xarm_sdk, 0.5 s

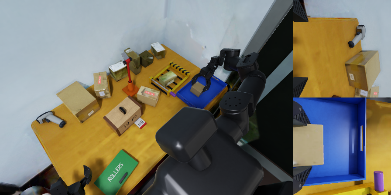R 302 -593 38, 0 34 -94, 100 1 0, 80. L 376 348 142, 79 -21 -58, -26 -97 -1, 108. Camera 21 188 1002, 41 -38 -83, -68 -73 0
right.set_servo_cartesian([302.4, -593.3, 37.9, -180.0, -19.7, 90.7])
right.set_gripper_position(631)
left.set_servo_cartesian([376.1, 347.7, 142.1, -179.5, -54.5, -15.3])
left.set_gripper_position(850)

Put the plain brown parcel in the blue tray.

right.set_servo_cartesian([302.1, -593.2, 68.0, -179.9, -19.7, 90.6])
right.set_gripper_position(640)
